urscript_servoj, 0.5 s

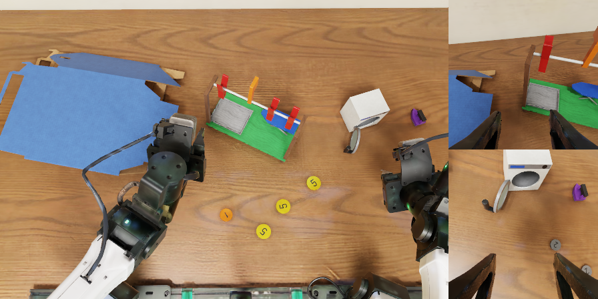R joints -22 51 35 -34 -13 -31, 254 -318 139, 65 -3 -76, 15 -97 17, 51. L joints -34 59 34 2 -17 -11, 319 102 202, 89 -22 -40, -22 -97 4, 43. Camera 53 36 883, 32 0 -95, 0 -100 0
servoj([-0.3886, 0.8973, 0.6106, -0.5945, -0.2295, -0.5394]) # right
rq_move(116) # right
servoj([-0.5990, 1.0345, 0.5908, 0.0293, -0.3012, -0.1896]) # left
rq_move(137) # left

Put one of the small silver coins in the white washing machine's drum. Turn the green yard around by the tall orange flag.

servoj([-0.4147, 1.2168, 0.8806, -0.7720, -0.1627, -0.6577]) # right
rq_move(118) # right
servoj([-0.6720, 1.3246, 0.9910, -0.1346, -0.1977, -0.1133]) # left
rq_move(139) # left
